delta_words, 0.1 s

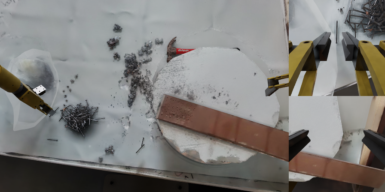R 416 731 284, -1 100 0, 100 1 -7, 91. L -431 847 286, 0 100 1, 76 1 -65, 21. Camera 896, -5 93 37, 100 6 0

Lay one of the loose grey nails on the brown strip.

R right 0 L left 1 down 8 near 1 tipaway 0 open 1
